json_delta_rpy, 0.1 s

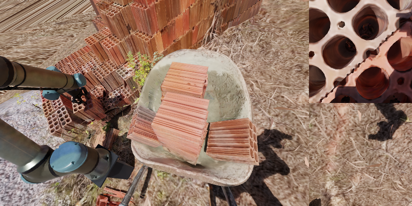R 383 -558 806, 49 2 -87, -1 100 1, 88. L 293 916 392, 3 4 -100, 98 18 3, 42. Camera 119 46 1041, 41 42 -81, 45 -87 -22

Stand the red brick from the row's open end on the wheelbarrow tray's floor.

{"left": {"position": {"x": 0.1, "y": 0.4, "z": -2.8}}}
